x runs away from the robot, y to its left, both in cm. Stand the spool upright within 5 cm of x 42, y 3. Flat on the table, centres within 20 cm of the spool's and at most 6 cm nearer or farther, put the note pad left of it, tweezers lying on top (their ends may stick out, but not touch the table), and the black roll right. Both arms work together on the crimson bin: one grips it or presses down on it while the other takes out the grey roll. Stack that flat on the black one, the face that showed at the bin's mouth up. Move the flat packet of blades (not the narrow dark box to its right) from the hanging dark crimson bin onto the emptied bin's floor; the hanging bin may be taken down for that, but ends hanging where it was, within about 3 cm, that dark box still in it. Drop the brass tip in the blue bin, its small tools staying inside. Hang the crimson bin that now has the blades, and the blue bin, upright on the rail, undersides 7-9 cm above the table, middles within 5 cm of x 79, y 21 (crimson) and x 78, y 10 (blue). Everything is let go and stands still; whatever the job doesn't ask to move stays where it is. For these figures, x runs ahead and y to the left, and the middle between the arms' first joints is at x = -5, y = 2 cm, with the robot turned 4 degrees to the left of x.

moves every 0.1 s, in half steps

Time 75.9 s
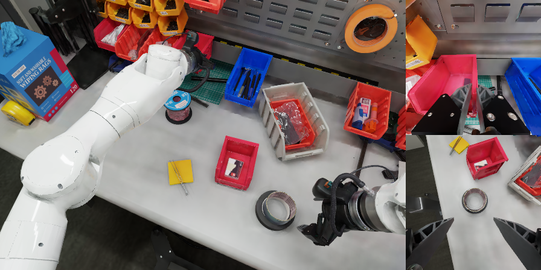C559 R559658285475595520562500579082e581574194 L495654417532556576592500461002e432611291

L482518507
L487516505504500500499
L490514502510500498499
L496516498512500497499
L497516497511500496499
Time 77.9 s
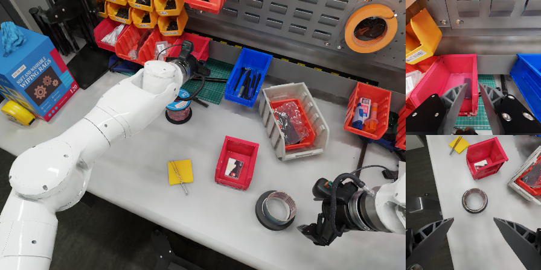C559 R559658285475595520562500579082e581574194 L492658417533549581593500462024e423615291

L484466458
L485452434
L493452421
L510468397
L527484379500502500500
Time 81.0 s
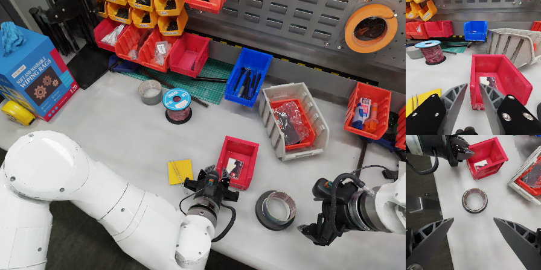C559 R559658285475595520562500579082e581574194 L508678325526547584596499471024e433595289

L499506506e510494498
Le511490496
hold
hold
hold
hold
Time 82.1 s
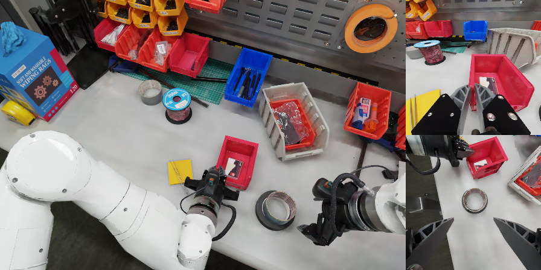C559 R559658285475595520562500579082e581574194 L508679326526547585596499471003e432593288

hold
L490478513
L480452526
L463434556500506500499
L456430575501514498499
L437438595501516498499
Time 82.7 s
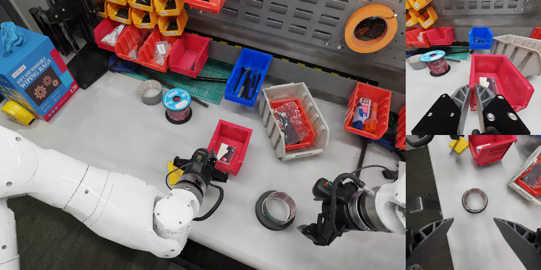C559 R559658285475595520562500579082e581574194 L502669335530548582594500466002e417587287

L433448599500518500499
L426450603500518500499
L427446608500516500499
L425446611500516500499e410522456
L427444612503516499499e430528465
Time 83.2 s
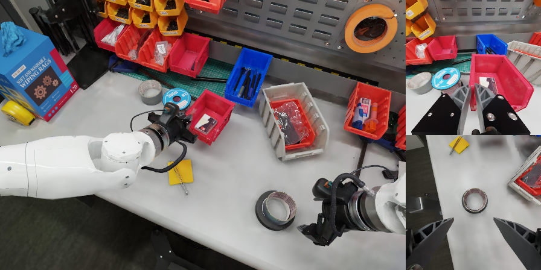C559 R559658285475595520562500579082e581574194 L485658361546551573585500447002e389587276

L451452612501506498499
L480462609
L514472598500492500499
L525484592499486502499
L538488587499486502499e578514545
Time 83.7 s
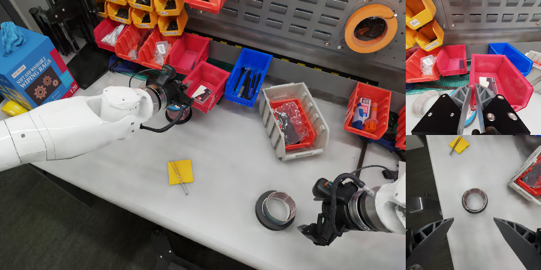C559 R559658285475595520562500579082e581574194 L485652385542552574587500450002e397587280

L536488588499486502499e580524542
L535488585498486499499
L536486583498486499499
L527488568500488500499
L520490555500490500499
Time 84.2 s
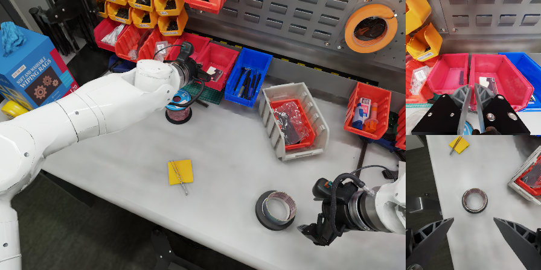C559 R559658285475595520562500579082e581574194 L493650403534554577592500460002e416592288

L508494532500494500499
L503494514
L498496505
hold
hold
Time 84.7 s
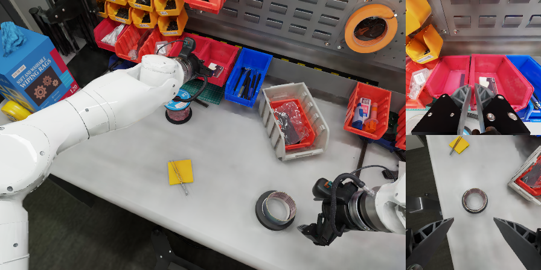C559 R559658285475595520562500579082e581574194 L494650406532554577592500462002e421594289

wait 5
L508502512498500499499
L517502527497500497499
L518502534496500494499
L512502533
L503512523
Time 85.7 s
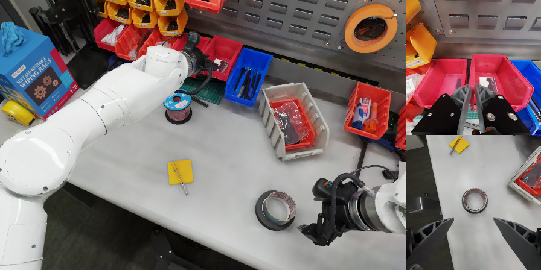C559 R559658285475595520562500579082e581574194 L498650412535555576592497461002e428597290

L499524508
L497530503
L497530501
L497524501503498497499
L498516499509500495499
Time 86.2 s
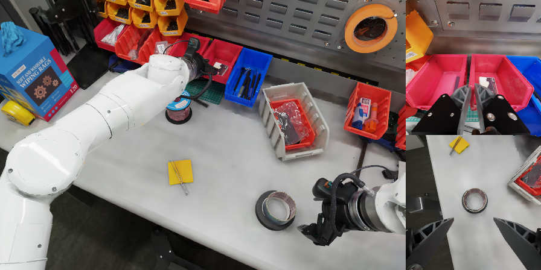C559 R559658285475595520562500579082e581574194 L498656412535553577592496461002e429601290

L495516496511500496499
L495516496511500496499
L500512496
L497508497
L496502500
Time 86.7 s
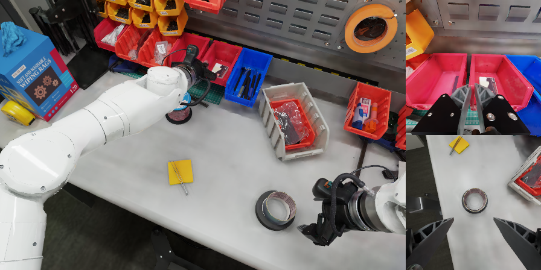C559 R559658285475595520562500579082e581574194 L498658412537548580592496461002e425602291

L496502500
L497502501
L497502501
L497502501
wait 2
L500502500499500502514
L503502497499500502513
L496486479500500500510
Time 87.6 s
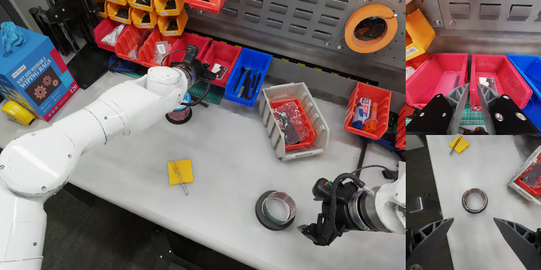C559 R559658285475595520562500579082e581574194 L497658412536548580592496461014e426602291

L489472460
L480458445
L482458437
L462478427497512503500
L446500419493522506500
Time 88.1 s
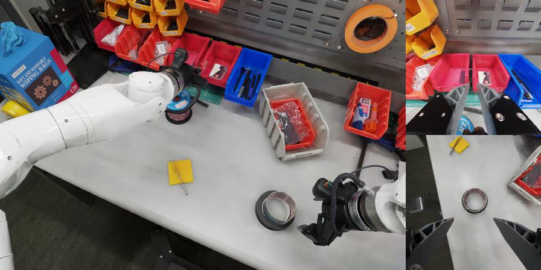C559 R559658285475595520562500579082e581574194 L491651399537548579591497459014e409593287

L426524420490526509500e384506460
L428534420490528509500e390520456
L430542426490526507500
L435548430490524507500
L443550440492520508500
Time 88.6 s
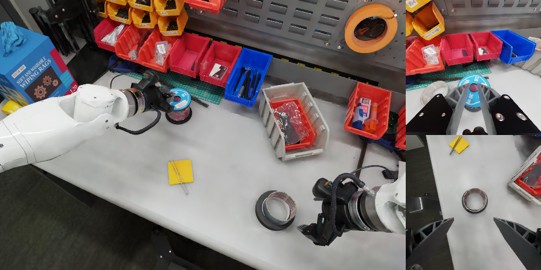C559 R559658285475595520562500579082e581574194 L470661380550558564579500439014e383596275

L452546451493516506500
L467534461494512504500
L473526473497510503500e473520482
L489512484497506501500e485516489
L499506493
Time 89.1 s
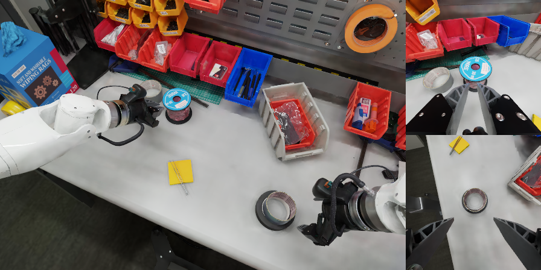C559 R559658285475595520562500579082e581574194 L462668373553562558574500433014e376599270

L506498496
L503498497
L503500497
L503500497
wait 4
L502512501500500500540
L504524502500500500540
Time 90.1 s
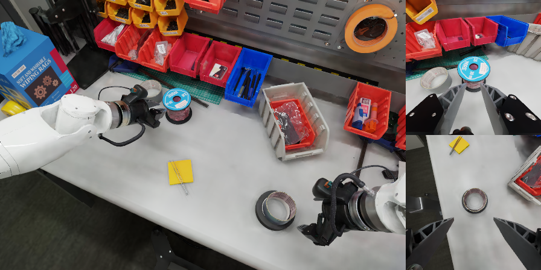C559 R559658285475595520562500579082e581574194 L464669373554562558573499432037e377599271

L503530503502500501540
L498532505502498501536
L502534510500498500524
L505534513499500502510
L515528522
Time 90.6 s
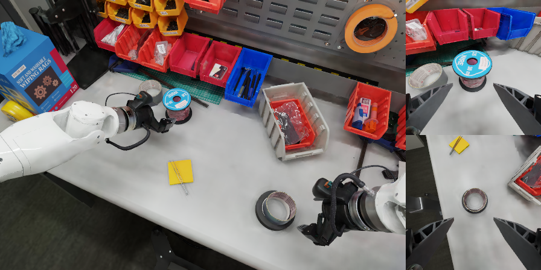C559 R559658285475595520562500579082e581574194 L466676374554562557573500432083e380601274

L521524531
L524520535
L523518536e533518525
L520516533e530520522
L520516529
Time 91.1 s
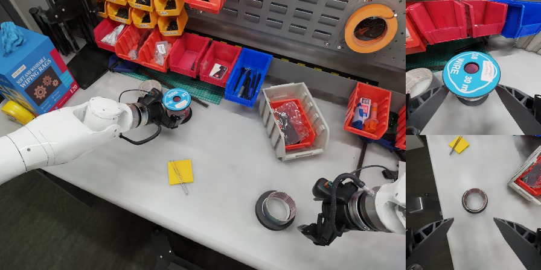C559 R559658285475595520562500579082e581574194 L473681381554562557573500432083e388604280

L517516525
L515514526
L508508517
L500500509
L498498505
